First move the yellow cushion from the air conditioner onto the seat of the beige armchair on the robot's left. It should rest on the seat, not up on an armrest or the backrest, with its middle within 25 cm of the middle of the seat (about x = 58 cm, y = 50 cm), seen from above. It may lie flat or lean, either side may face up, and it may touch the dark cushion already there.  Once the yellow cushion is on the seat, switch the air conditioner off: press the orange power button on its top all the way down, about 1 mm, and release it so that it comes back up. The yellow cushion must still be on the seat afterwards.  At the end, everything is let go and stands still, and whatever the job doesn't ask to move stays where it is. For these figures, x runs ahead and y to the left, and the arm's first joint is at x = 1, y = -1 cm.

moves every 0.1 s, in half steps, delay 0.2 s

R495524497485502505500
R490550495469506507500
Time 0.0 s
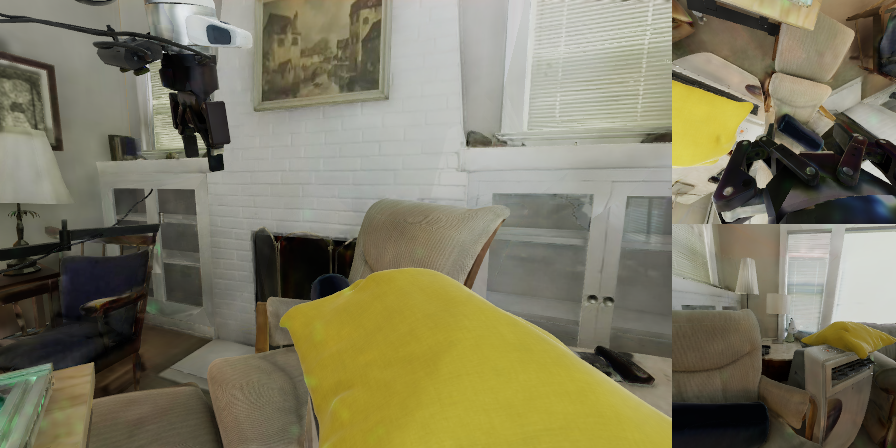C508 R448498390497594533431475567088e368423281

R489570493455508509500
R493578490446510508500
R501576489443510504500
R509572489440512501500
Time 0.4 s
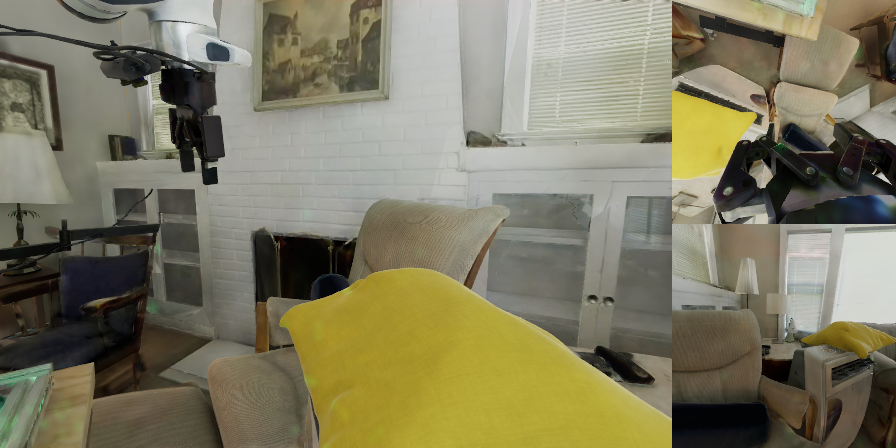C508 R445505389495598521432481571088e371420285

R513570488441512497500
R517566489442512494500
R522564489444510487500
R524560489445510483500
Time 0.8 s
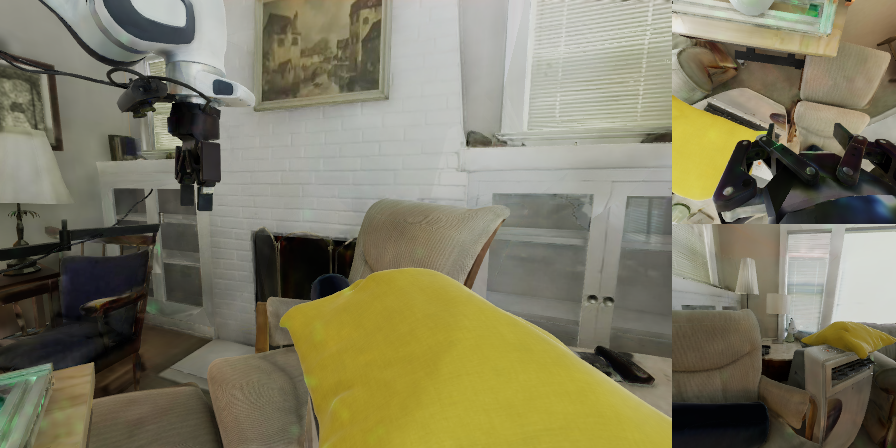C508 R444518387496600494436502577088e378413299

R529556491448508478500
R529554493449506476500
R534550496452506471500
R537548499455504467500
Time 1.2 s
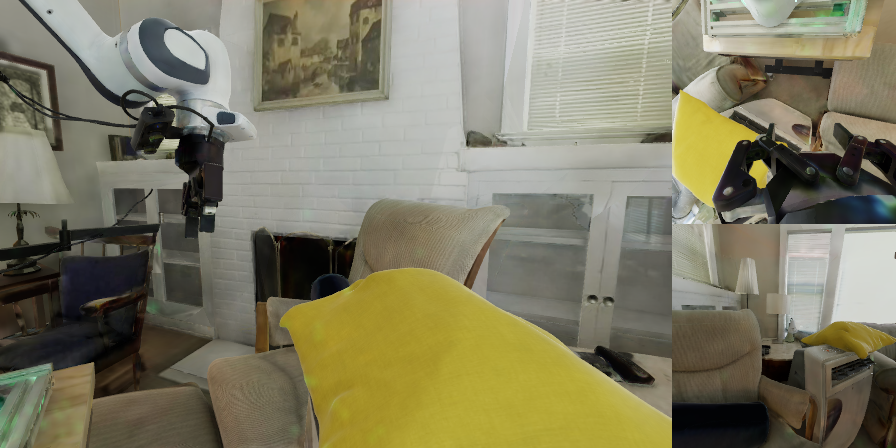C508 R446528384505595469440528575088e387410314

R541544505458502464500
R542542508461502461500
R544540514467500460500
R545538518469498457500
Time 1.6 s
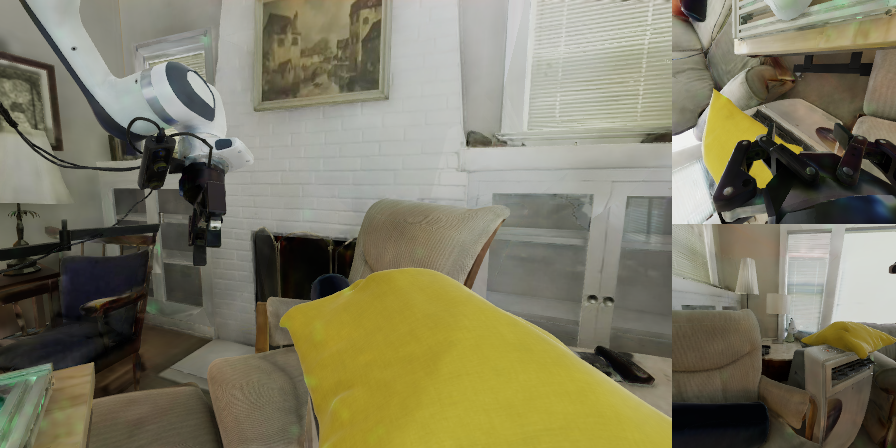C508 R450536382521583449448554566088e398409327

R545534524472494454500
R544532529476492453500
R540530536479490452500
R539528539481488451500
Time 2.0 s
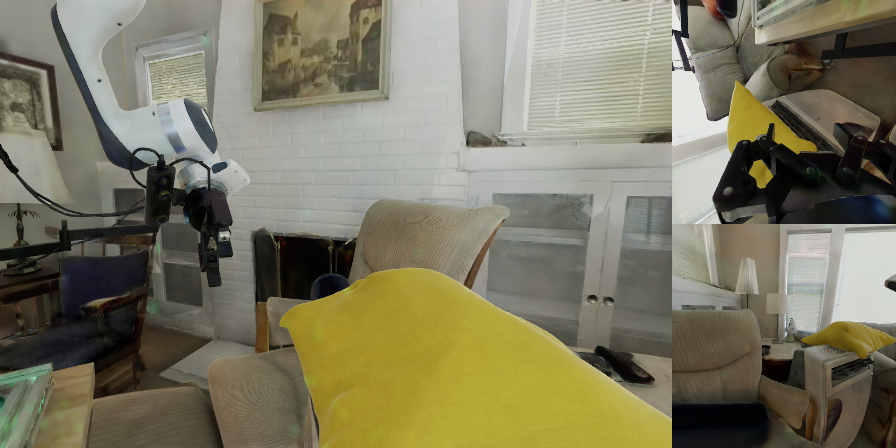C508 R457542382539568438460573555088e411413339

R540526542485486450500
R541524546487484450500
R539520547490482451500
R535516546493482456500
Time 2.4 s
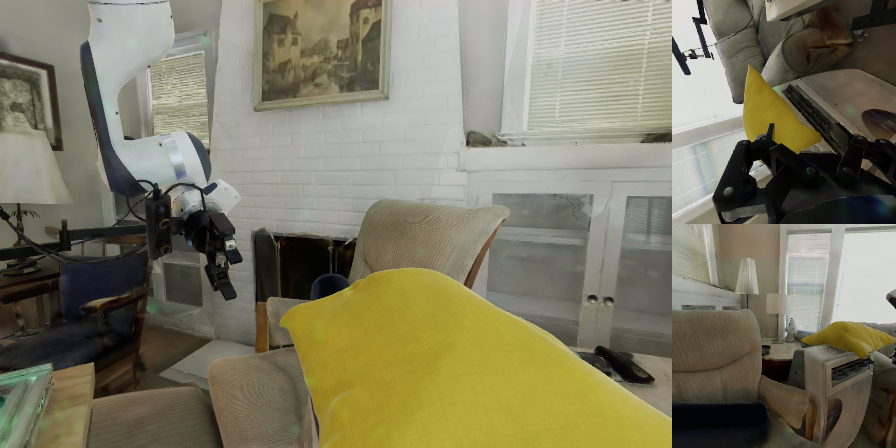C508 R461547386559551437475585546088e420420352

R529512541495484462500
R524504531496490474500
R521500527498492478500
R522496525498494480500
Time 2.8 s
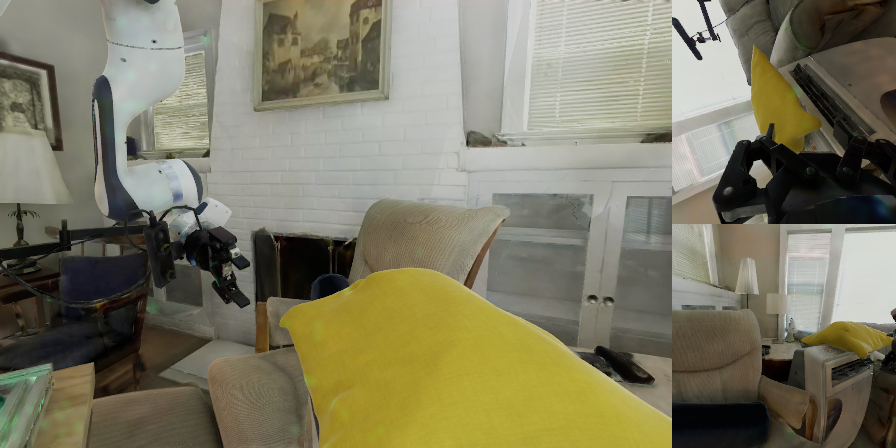C508 R465550391573536442488591541088e423428362

R522496525499492477500
R520498525499492477500
R518500526498490478500
R515500523498492480500
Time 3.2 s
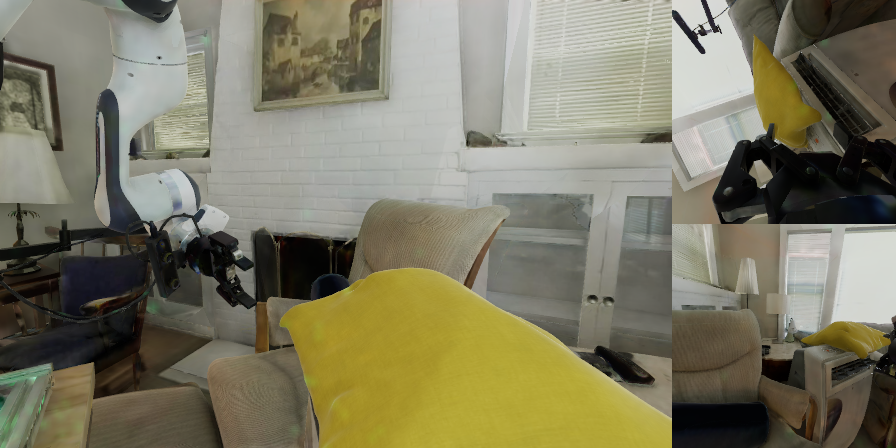C508 R467551394578529445495591540088e424431366

R514498519498494486500
R510496514499498490500
R512494511500498492500
R511492509500500492500
